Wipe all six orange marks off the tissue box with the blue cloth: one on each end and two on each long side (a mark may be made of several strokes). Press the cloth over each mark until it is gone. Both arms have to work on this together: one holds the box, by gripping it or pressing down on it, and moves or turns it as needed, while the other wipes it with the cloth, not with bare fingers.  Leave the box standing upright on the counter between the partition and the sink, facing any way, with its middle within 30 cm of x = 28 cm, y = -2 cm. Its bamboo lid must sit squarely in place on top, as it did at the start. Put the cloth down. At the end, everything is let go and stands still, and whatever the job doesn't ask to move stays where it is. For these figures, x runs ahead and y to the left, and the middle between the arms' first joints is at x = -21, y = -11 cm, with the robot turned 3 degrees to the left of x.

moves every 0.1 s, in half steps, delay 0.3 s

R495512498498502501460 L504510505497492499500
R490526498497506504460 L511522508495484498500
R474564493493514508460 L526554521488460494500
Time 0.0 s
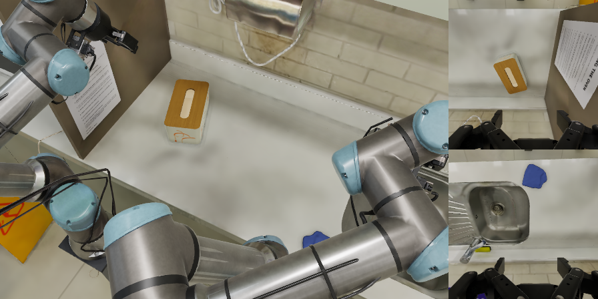C556 R592681370521587544411499546088 L429676453524586545411501545088

R460598491488520512490 L541584529482438491500
R442638486482530518468 L559618543473412486500
R430668483479536521484 L572646552468392484500
R422690480476540523492 L580664559464378482500
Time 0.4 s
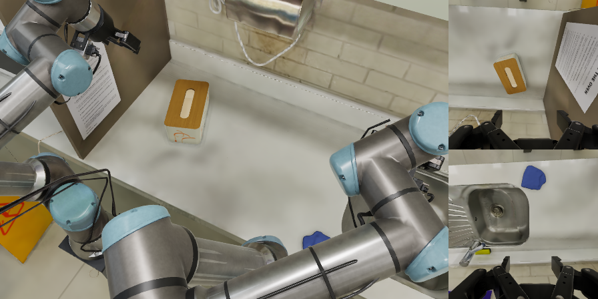C556 R591684370521588542412498548064 L430678454521587545408503538088

R416702478474544524492 L585676561462370481500
R414708477472544525500 L588682562462366481500
R412710478473544527500 L588684562462364481500
R411712477473546527500 L590686561460364482500
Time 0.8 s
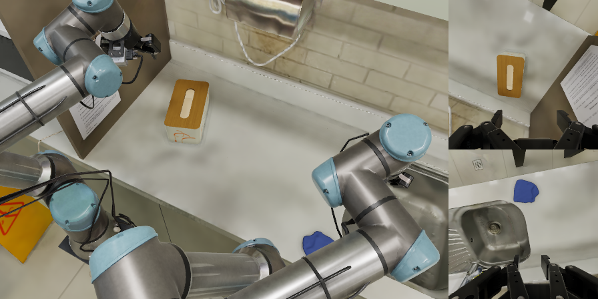C556 R583703368518593532420495560040 L438694460509592539401511497088

R411714477473546527500 L590684563460364482500
R409714477473546527500 L591684565459362480500
R408714476471546527500 L591684565459362480500
R421700478476538523500 L578676556465382483500
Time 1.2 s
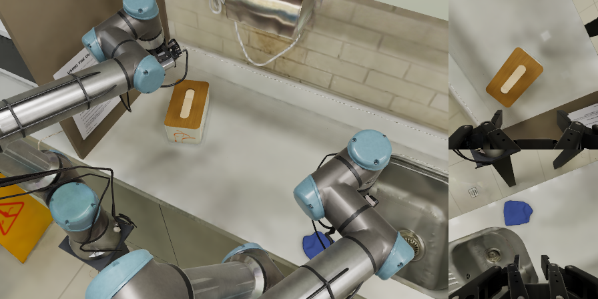C556 R573728366512598518433495574040 L449717468498597525419514442088

R432688480478532519500 L567666547471400485500
R453650485486522511500 L544636532480432492500
R471618490490514507500 L527608520488458494500
R481578494495508504500 L514572511494478496500
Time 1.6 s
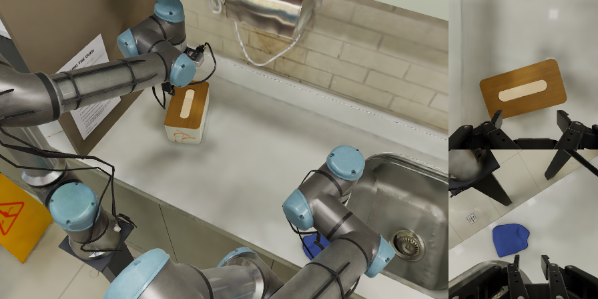C556 R563753363504600506449497586040 L460738475497600507463506407088

R491546495 L507544505497490499500
R495524498 L503524501
R497512499 L501512502
R497506499 L500506500
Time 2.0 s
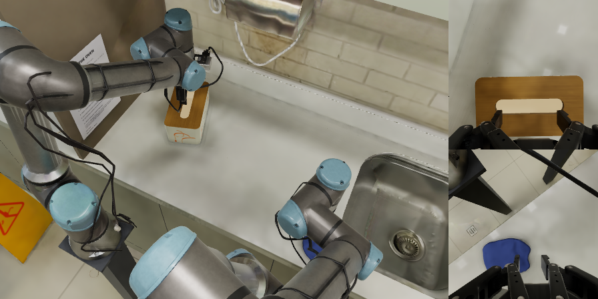C556 R558769362500600501455499589040 L464752478500600501485500401088

R499504498
hold
hold
hold
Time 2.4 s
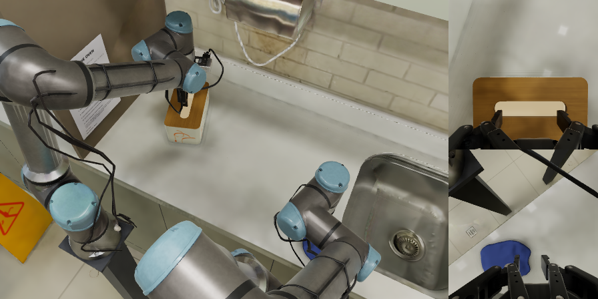C556 R558771362499600501456499590040 L464754478500600500486500401088

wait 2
R499512503 L499510498
R500524504 L498520496
R499542507 L496530495
R499556507 L496536495
R499556507 L497536495
R500550504 L498534496
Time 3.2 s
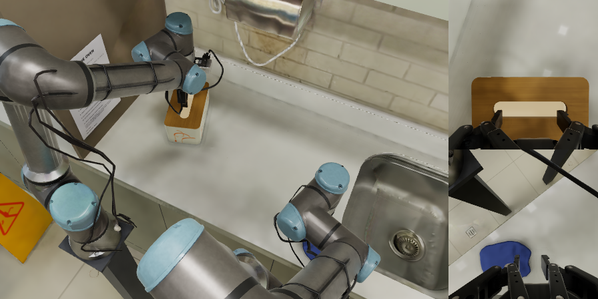C556 R558772362499600501456499590040 L464756478499600500486500401088

R499542503 L499532498
R499536503 L500532500
R498526501499500498460 L500530500
R500516500499500498460 L500528500
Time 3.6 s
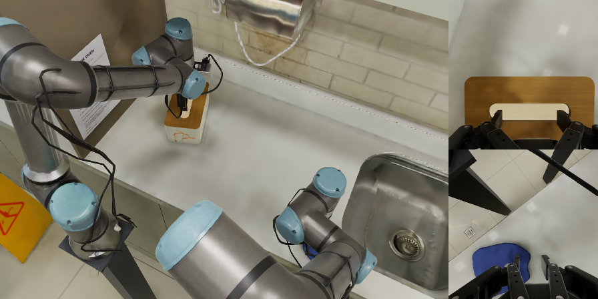C556 R558779363499600501456499590040 L463760478499600500486500401088

R500508500499500498460 L500520500
R500504500 L500514500
R498502501500500500476 L500508500
R500502500498500501492 L500504500
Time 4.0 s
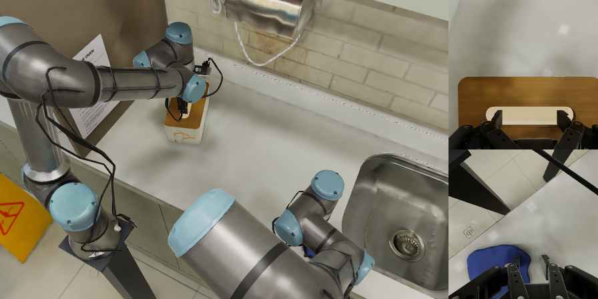C556 R558782363500600501456499590032 L463763477499600500486500401088

R500500500500500500492
R500500500500500500492
hold
hold
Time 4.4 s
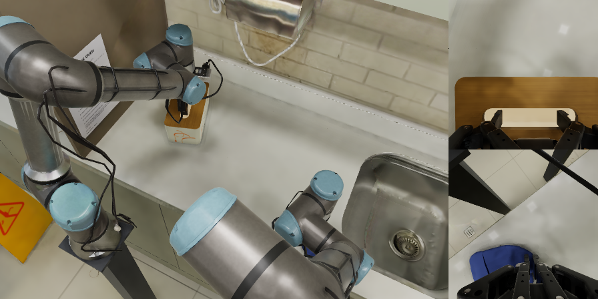C556 R558782363500600500456500590009 L463765477499600500486500401088

hold
R499488507 L506500495
R495476513 L512500488
R491448531 L526500472
R488424548 L540500458
R480424568513488518492 L562498435
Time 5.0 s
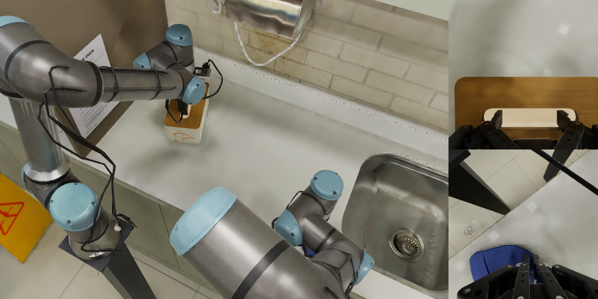C556 R558782363500600500456500590009 L464765477499600500486500401088

R474430579526476536492 L578496418
R468448594545460560492 L594496401
R465464602558448579492 L604496389
R464474609569442591492 L611498384
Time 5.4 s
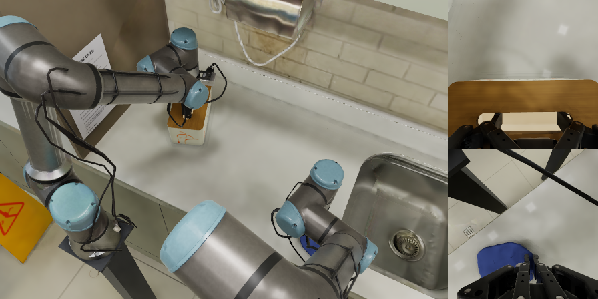C556 R556775368498600502455498589009 L468765473499600500486500401088

R464480613574438597492 L613498381499502498500
R466482614578436600492 L614498378
R469484615578438602492 L614498378
R470484612579438604492 L612496379
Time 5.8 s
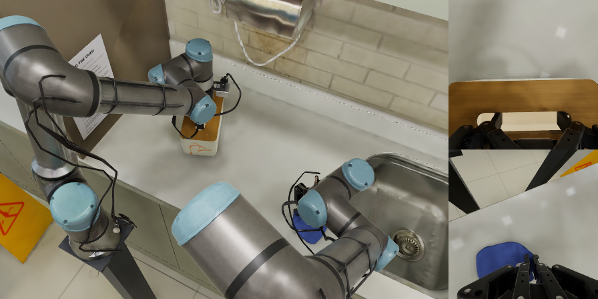C556 R551771379466592517444465575009 L480765460499600500486500401088

R470486612579438604492 L609496381
R464490604574442597492 L597496393
R456492597569448591492 L588496406
R431500578550462567492 L567498427
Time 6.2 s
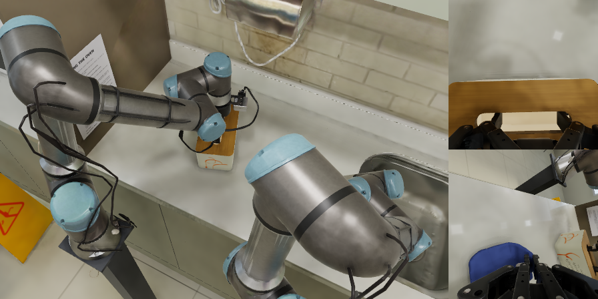C556 R546768393425561525452423541009 L494765446500600500485500401088

R407508561533476544492 L552498446
R407510543518488524492 L534498466
R414512528508494512492 L521498479
R439508516503498505492 L512498488
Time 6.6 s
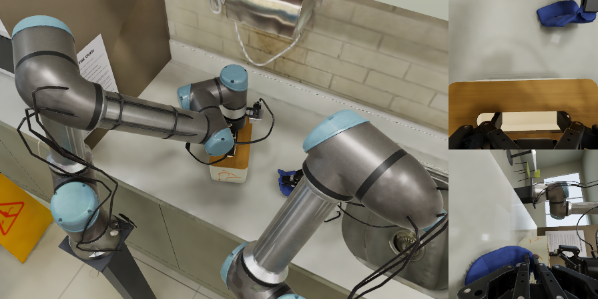C556 R539767405403519516482402506009 L505765433500600500485500401088

R462506509 L506500495
R479504503 L503500496
R490504503
R494502501
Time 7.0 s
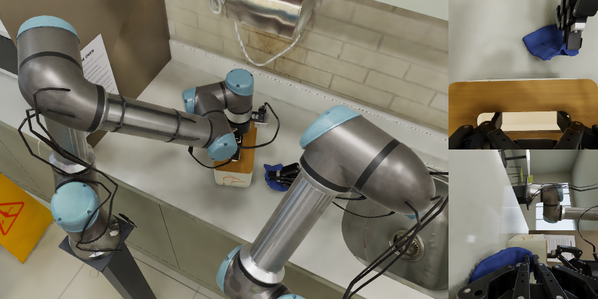C556 R531768408402514514486401502009 L507765431500600500485500401088

R498502501
hold
hold
R498502501 L500504509
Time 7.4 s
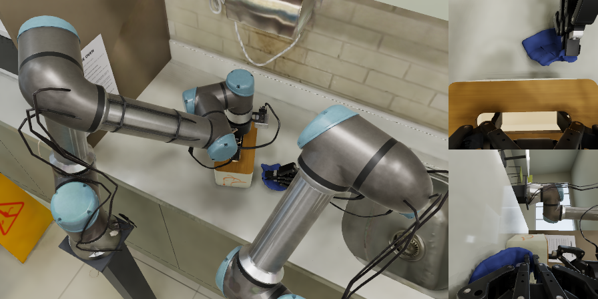C556 R529768408402513514487401502009 L507765431500600500485500401088

R497502504 L497510517500498500500
R491502509502498499492 L496524520500496500500
R485502514 L496536520
R481502520502496499492 L496540515
R480502523502494499492 L495544509
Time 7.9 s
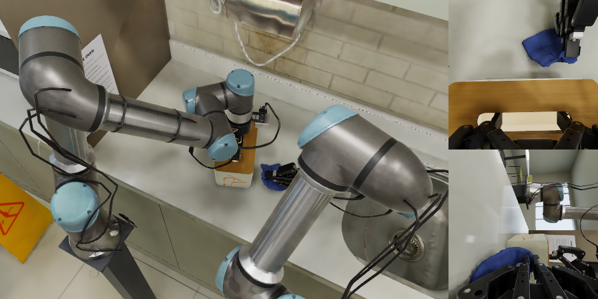C556 R528769408402513514487401502009 L507765431500600500485500401088

R483502519 L496538506
R485502516 L497530504
R479500512 L496522502
R471500509 L496516502
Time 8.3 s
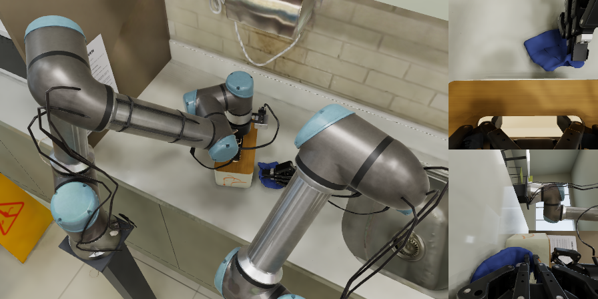C556 R526769410402513513487401502009 L507769433500600500487500401088

R469498510 L496510502
R469498513 L496508502
R478498528 L496508500
R486498545 L496506500
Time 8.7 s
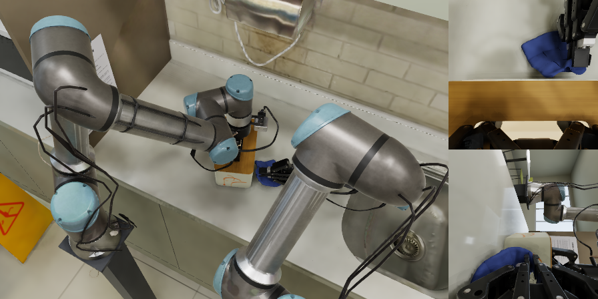C556 R524769412402513512487401501009 L508772433500600500487500401088

R496496564 L497506499
R500500500 L500500500
R500500500 L500500500
R502500486 L498498501
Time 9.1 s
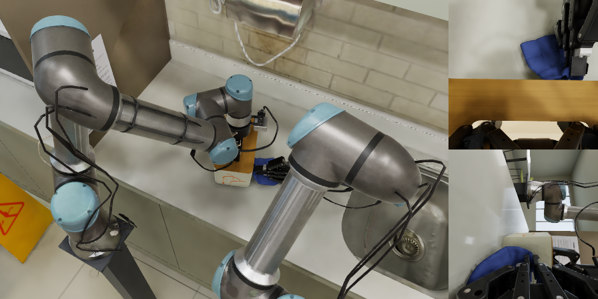C556 R521770415402514511486401501009 L507773434500600500487500401088

R503500488 L496496502
R503498492 L497496504
R503498496 L499496503
R503498496 L499496503
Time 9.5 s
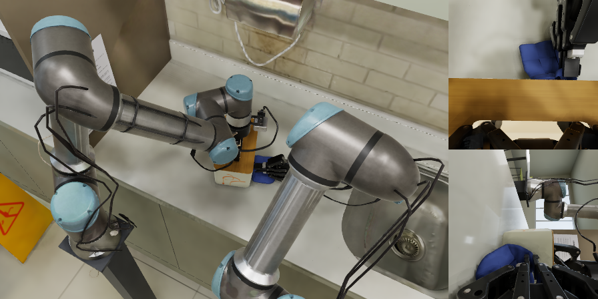C556 R521770416402513512487401502009 L507773434500600500487500401088

R502498499
hold
hold
hold
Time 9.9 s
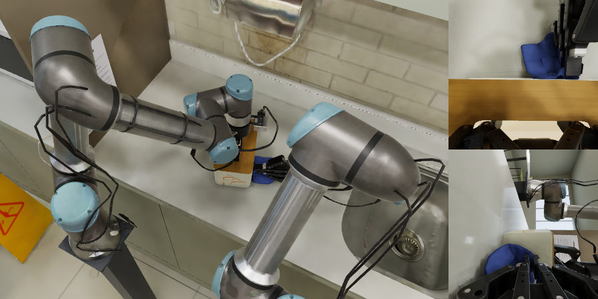C556 R521770415402513512487401501009 L507772434500600500487500401088

hold
hold
hold
hold
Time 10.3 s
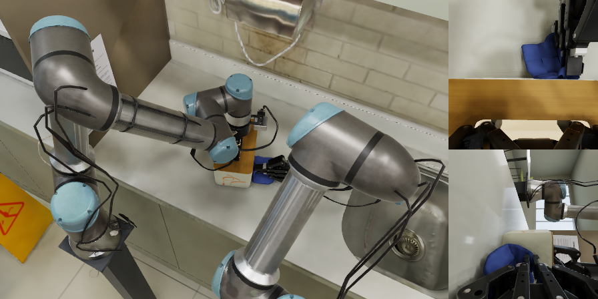C556 R521770415402514512486401501009 L507772434500600500487500401088

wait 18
R500498496 L499502498
R499498494 L496502497502502499500
R499498489 L497502499
R497496486 L497502499
R499494485500502500492 L500500500
R499494485 L500500500
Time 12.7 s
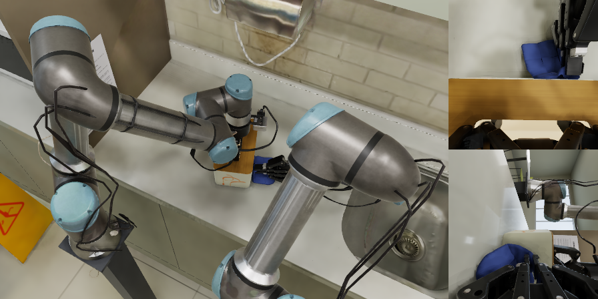C556 R521770415402513512487401501009 L507772434500600500487500401088

R499496489
R501496493
R501498497
hold
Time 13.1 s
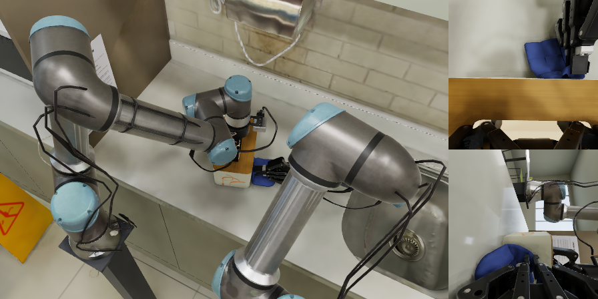C556 R521769413402513512487401502009 L506773434500600500486500401088

hold
hold
hold
hold
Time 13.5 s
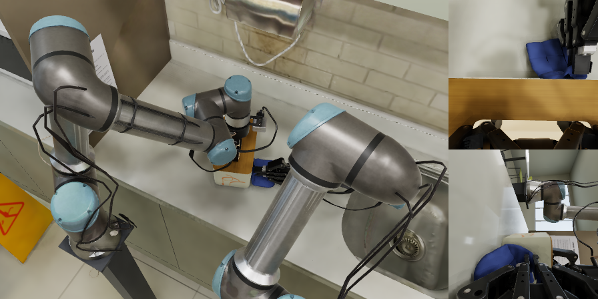C556 R521769413402513512487401502009 L507773434500600501486501401088

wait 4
R495500504
R491500509 L500502500
R493500528
R498500546
R502500564
R506500577
R509500587
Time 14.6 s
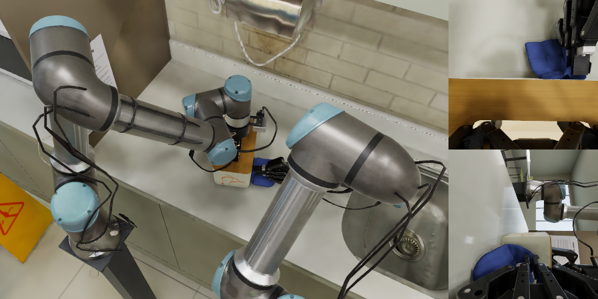C556 R520769414402514512486401501009 L506773434500600500486501401088

R510500593
R510502595
R511502597
R511502597
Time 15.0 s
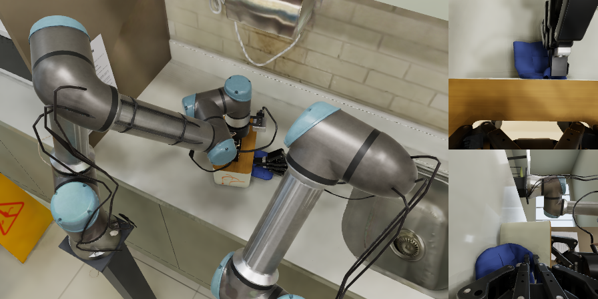C556 R521769422402514512486401501009 L506773434500600500486501401088

R511502597
R511502597
R511500597
R509500587
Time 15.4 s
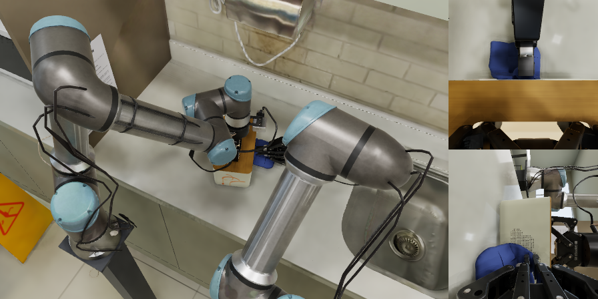C556 R523769434402514512486401501009 L507773434500600500486501401088

R508500576
R504502554
R501502535
R501504520
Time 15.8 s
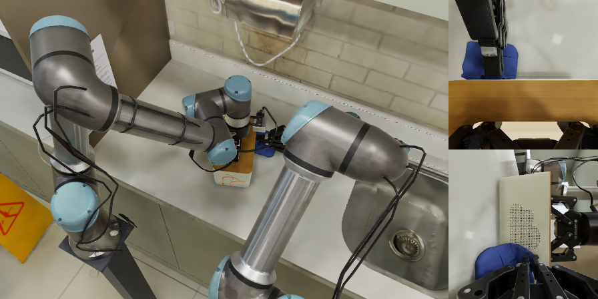C556 R524768445402514512486401501009 L507773434500600500486501401088

R501504511
R498504505
R499502503
hold
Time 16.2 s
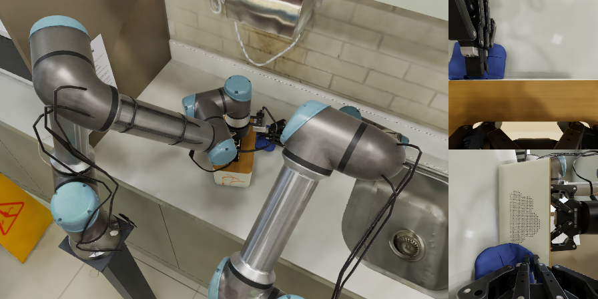C556 R525768450402514512486401501009 L507773434500600500486501401088

hold
hold
hold
hold
